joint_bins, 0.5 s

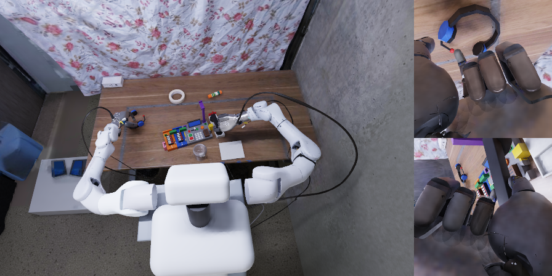R joints -16 -62 -49 -98 -113 42 -55, 499 -112 153, 53 38 -75, 24 -92 -30, 24, tips -45 -138 236, -44 -174 239, -20 -140 138, -1 -142 133, 16 -149 128. L joints 51 63 17 -88 18 5 -14, 600 416 85, 7 -20 -98, 87 48 -4, 32, tips -86 141 213, -85 187 218, -43 152 124, -25 150 119, -8 162 112. Camera -192 -21 1305, 47 -1 -88, -6 -100 -1

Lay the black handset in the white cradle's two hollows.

139 132 102 138 95 94 134 0 128 128 128 128 128 128 128 128 128 128 128 128 128 128 128 117 108 147 133 152 165 137 84 128 128 128 128 128 128 128 128 128 128 128 128 128 128 128
